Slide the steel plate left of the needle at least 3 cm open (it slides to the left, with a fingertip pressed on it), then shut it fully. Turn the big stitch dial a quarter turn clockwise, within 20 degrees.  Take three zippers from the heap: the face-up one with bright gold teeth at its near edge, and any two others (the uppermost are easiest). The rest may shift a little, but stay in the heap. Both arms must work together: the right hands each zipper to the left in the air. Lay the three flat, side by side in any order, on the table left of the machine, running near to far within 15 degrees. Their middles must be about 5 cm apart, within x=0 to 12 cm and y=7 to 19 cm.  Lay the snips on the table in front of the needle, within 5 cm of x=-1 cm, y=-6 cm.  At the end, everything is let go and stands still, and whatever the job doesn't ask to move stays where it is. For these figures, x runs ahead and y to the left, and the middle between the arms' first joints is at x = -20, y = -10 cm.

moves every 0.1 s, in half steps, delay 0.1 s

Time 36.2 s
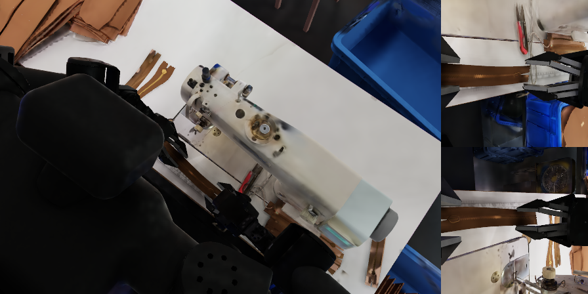C575 R499760291449562560572492569037e563666208 L474761315551572453432500426026e363699345

R538502499501540504500 L413500579499484498490
R534512504499554506500 L403508593500466500490
R529518512498560508500 L403512596501452502490
R521518513499560510494 L415516578501444504490e472376538
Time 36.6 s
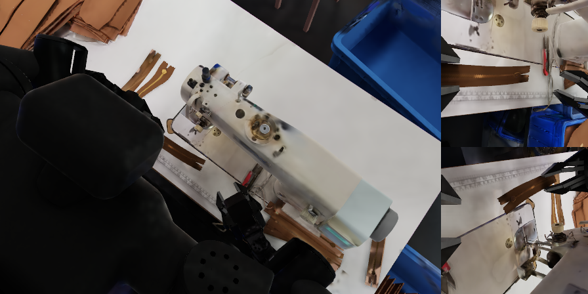C575 R508760294473560576593494537038e561667206 L458761333563570467453501412026e352679350

R522520514499560510494 L432518564499438506490e505400547
R522522514501560509494e492558524 L453518541498436504490
R525520517502562506500e485566524 L463520534498438504490
R525520517501562504500 L480516520496436501490
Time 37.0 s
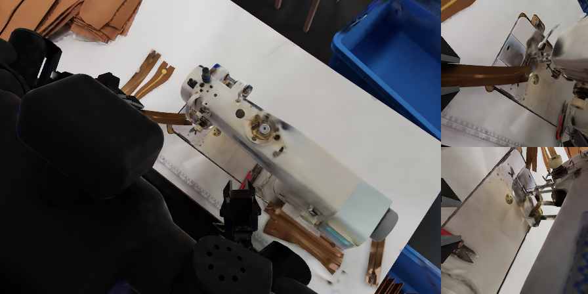C575 R514763298504558582600498497032e561676212 L449764345570571497494502400026e350664356

R528520520502562503500 L490516521498434501490
R526518521504554502500 L511514512497434499490
R522518519503546501500 L524512508496434498490e468616361
R511510509502526499500 L539508505498434497490e495628352
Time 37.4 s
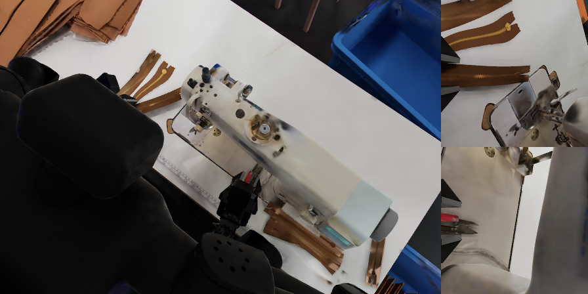C575 R522767302541556572587500451032e557690219 L447769350561572533547501412026e346679339

R498504504e486514490 L546506508501432497490
Re492504481 L543506503499450496490
R504502495 L534510501498466497490
L516518506498482501490
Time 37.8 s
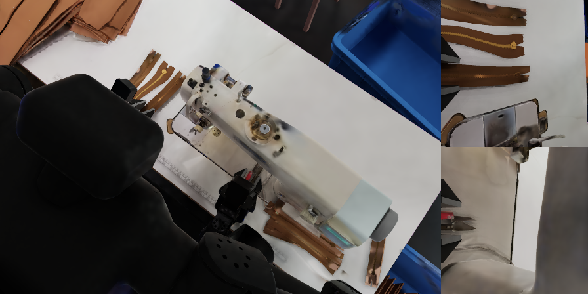C575 R522767303543556571586500448032e554694220 L454770351546572552575501434026e349698318

L509518503498494501490
L502512503
hold
hold
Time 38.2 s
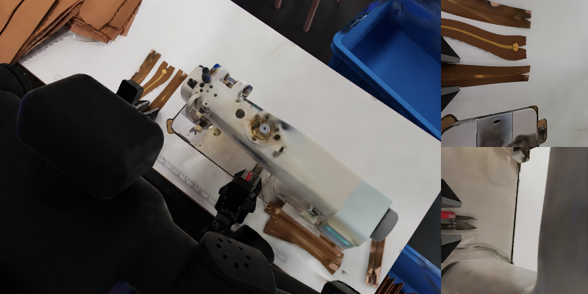C575 R522767303543556571586500448032e554694219 L456773352542572555579501438026e352703314

hold
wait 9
R503512508 L497502499498500501509
R504522514
R503526512 L497502499498500501514
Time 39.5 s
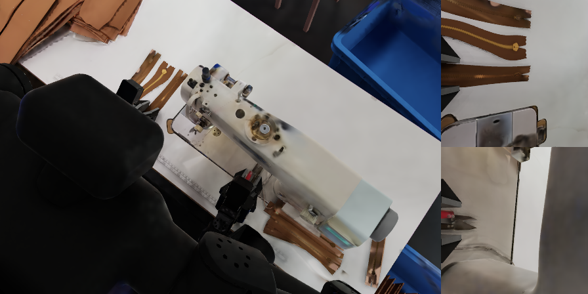C575 R523769304543556571586500448032e554695220 L456773352542572554579500438027e352703314

R501524504 L499502498498500501509
R500516500498500501476 L492486498
R500506500498500501476 L487470499
R500502500500500500484 L473450506
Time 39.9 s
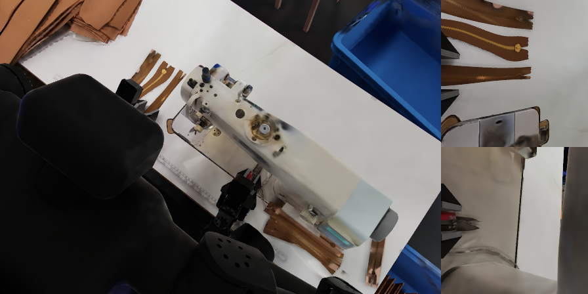C575 R523772305543556571586500448022e553696221 L454772351542573554579500438036e351701315

R500504500500500500489e494502492 L457442512
R500504500500500500489e493502490 L448438515
R501504497500500500489 L447438514
R501502497 L453444512e462420518
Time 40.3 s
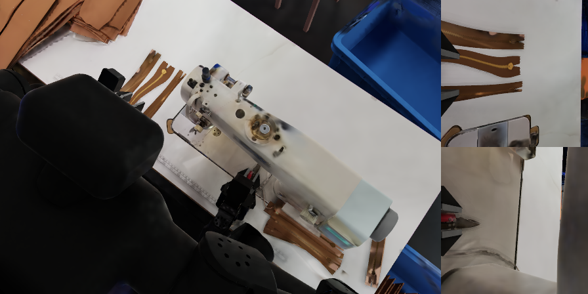C575 R523772305543555572586501448019e552697220 L445761354542573554579500438036e343689320

L461452509e470426513
L479472504
L496488501
L502494499
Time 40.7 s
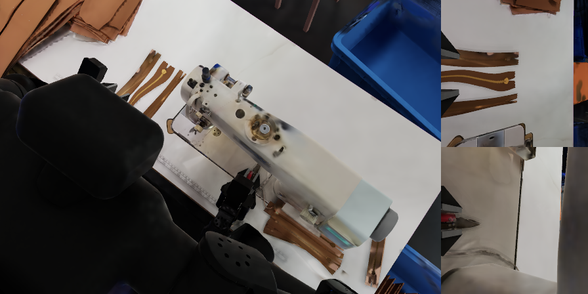C575 R523772305542555572586501449019e552697220 L439754355541573554579501438036e338677323

L504494499
L504494499
L504494499
L504496499
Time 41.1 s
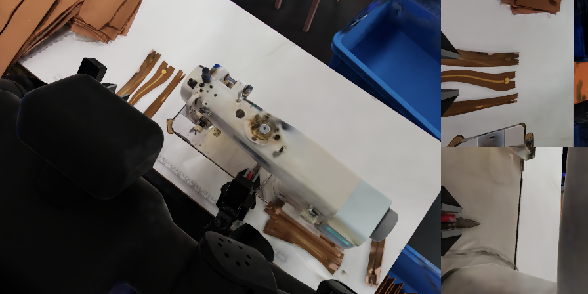C575 R523772305542555572586501449019e552697220 L439754355541573554579501438036e338677323

hold
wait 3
R493498504
R486494512
R474480519
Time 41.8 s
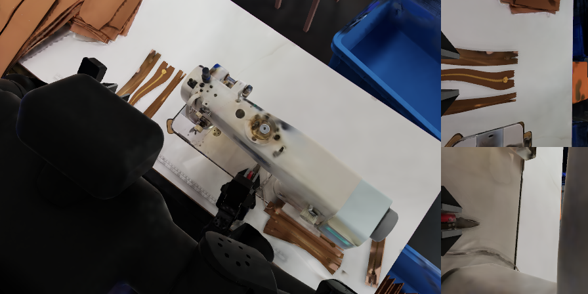C575 R522772305543555571586500448019e552697220 L439753355542573554579500438036e338677323

R466470528
R454460535504486502490
R443458538504472502490e506492498
R439464528504460502490e511482488
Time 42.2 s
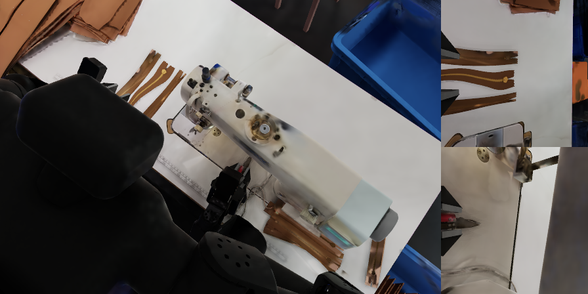C575 R515768309538557573589499455019e553697222 L439753355542573554579500438036e338677323

R443472519504454502490
R440480518503450501490
R435484522504450499490
R418494525504450499490
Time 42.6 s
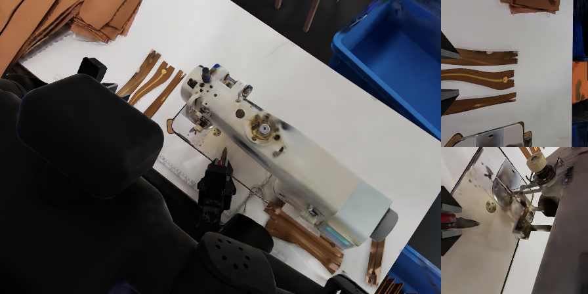C575 R501765312509557582599500489019e555693222 L439753355542573554579500438036e338677323

R403506528503450501490
R401510532503454501490e488530537
R407512530504458499490e483532535
R436510523504472502490
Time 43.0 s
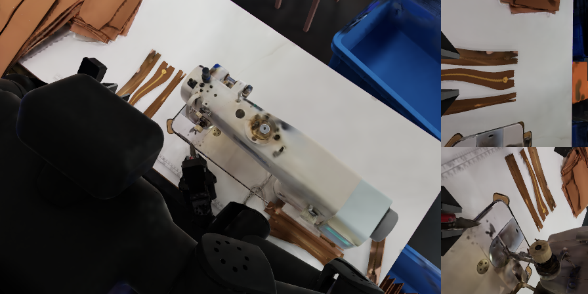C575 R482769316480557579597500524019e555696228 L439753355542573554579500438036e338677323

R463508517504484502490
R486510514504494499490
R492510510
R494504506503500501518
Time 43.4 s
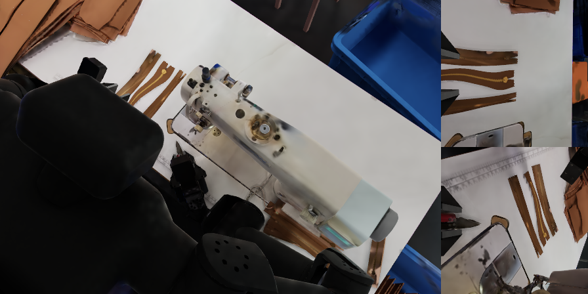C575 R475772318472556578594500534019e553699232 L439753355542573554579500438036e338677323

R495502503500498500518
R498500501500498500513
hold
R502500503
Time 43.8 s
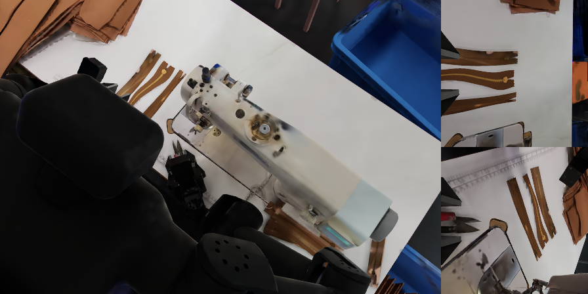C575 R474772318471556578594501535035e553700232 L439753355542573554579500438036e338677323

R502500503
R502500503
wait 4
R504480492
R509460484
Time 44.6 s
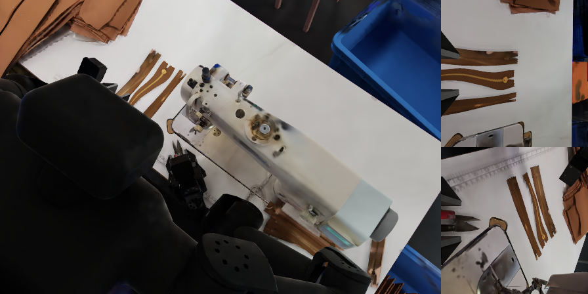C575 R475772318472556578594500534035e553699231 L439753355542573554579500438036e338677323

R519434471501494502500
R530422458502488503500
R536426460504488502500
R530434466503490501500
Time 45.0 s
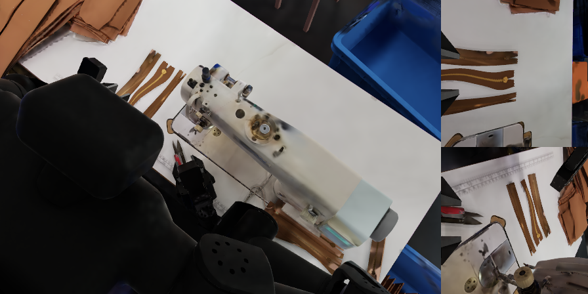C575 R481762311468557576592500539035e559689224 L439753355542573554579500438036e338677323

R515458483e506466458
R502480499e497492481
R491490501
R491490501
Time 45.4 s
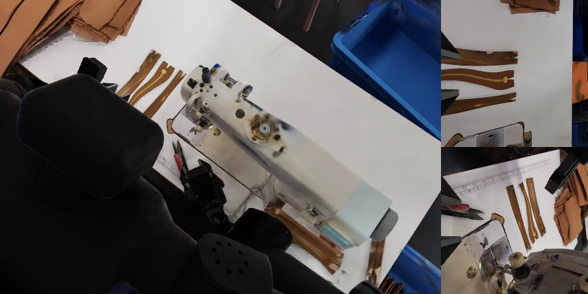C575 R485756307466557575591499542035e561682217 L439753355542573554579500438036e338677323

R491490501
R491490501
R494492502
R497494502
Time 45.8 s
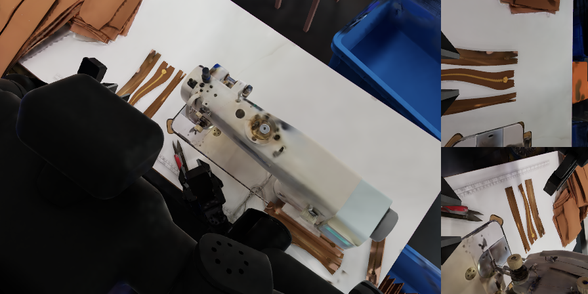C575 R484755307465556575591499542035e560682217 L439753355542573554579500438036e338677323

hold
hold
hold
hold
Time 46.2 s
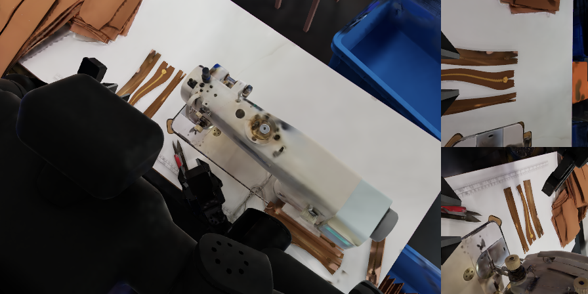C575 R484755307465556575591499542035e560682217 L439753355542573554579500438036e338677323

hold
hold
hold
hold
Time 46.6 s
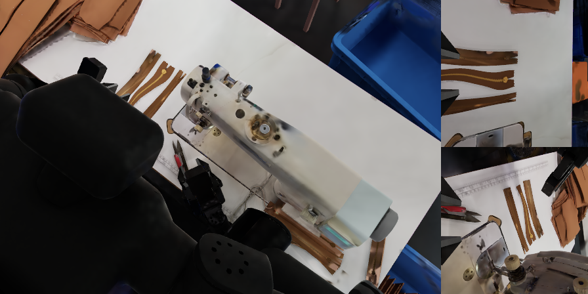C575 R484755307465556575591499542035e560682217 L439753355542573554579500438036e338677323

hold
hold
hold
hold
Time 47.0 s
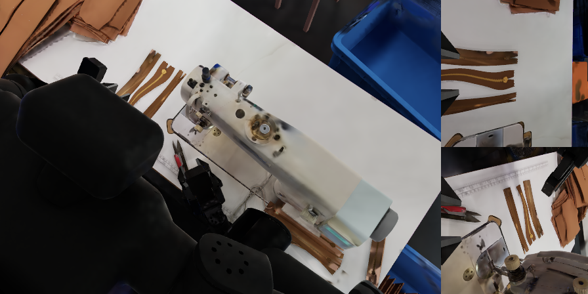C575 R484755307465556575591499542035e560682217 L439753355542573554579500438036e338677323

done
